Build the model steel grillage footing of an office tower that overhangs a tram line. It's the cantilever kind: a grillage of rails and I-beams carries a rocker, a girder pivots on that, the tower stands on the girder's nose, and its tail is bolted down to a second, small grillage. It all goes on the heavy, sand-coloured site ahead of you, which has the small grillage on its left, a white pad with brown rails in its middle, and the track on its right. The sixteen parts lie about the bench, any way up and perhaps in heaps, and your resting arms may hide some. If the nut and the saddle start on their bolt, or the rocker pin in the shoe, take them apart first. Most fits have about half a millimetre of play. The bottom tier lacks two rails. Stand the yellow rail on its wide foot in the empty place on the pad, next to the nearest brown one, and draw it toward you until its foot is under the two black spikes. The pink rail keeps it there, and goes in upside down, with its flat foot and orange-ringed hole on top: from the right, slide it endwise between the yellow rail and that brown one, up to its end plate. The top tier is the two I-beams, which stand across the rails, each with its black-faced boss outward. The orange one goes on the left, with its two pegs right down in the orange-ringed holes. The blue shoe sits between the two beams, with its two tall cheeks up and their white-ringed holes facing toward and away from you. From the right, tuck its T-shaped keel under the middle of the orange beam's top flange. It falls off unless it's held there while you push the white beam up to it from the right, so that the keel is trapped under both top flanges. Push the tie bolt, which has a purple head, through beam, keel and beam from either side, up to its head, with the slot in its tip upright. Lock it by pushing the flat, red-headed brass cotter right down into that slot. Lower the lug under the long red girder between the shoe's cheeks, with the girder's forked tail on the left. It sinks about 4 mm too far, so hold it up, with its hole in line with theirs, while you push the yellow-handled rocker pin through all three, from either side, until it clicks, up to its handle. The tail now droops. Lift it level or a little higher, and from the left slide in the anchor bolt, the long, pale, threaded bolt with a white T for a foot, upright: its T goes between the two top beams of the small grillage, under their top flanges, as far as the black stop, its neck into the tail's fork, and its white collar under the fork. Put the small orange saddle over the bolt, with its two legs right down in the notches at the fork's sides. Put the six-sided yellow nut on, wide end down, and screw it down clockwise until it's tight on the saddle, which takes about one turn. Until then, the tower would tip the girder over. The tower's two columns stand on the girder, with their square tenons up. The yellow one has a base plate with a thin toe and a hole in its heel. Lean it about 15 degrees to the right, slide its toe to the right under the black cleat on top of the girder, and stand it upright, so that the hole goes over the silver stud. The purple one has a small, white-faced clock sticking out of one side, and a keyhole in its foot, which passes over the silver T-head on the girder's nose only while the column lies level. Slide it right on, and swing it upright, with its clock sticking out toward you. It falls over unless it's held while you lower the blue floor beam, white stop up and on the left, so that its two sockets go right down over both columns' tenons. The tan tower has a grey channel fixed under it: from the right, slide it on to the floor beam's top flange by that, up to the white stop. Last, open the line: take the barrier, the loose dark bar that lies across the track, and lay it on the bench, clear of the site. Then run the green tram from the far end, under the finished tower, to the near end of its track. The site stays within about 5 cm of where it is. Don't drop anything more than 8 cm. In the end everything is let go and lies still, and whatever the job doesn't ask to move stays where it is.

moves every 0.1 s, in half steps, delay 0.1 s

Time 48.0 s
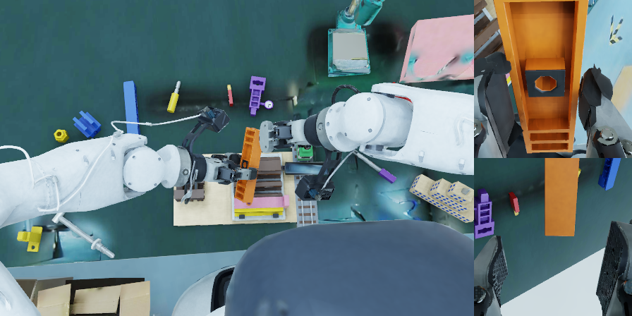C575 R515694314444582512417445488060e607598271 L506711303582556509554427459039e412616265

L514492501498494498490
L514494501498494498490
L512496499
L506496501
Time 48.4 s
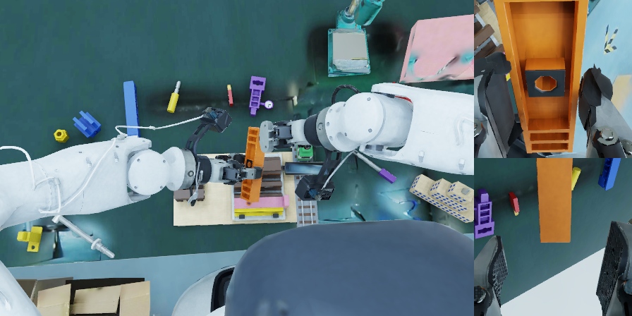C575 R515694314444582512417445488060e607598271 L508710303582556511555426462039e412616265

L504496502
L502496502
L502496502
L502496502
L502498504
L502498504
L502496504
L502496504
L502496504
L502496504
L502496504
L502498504
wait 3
R490516503500500500494
R481532506500500500494
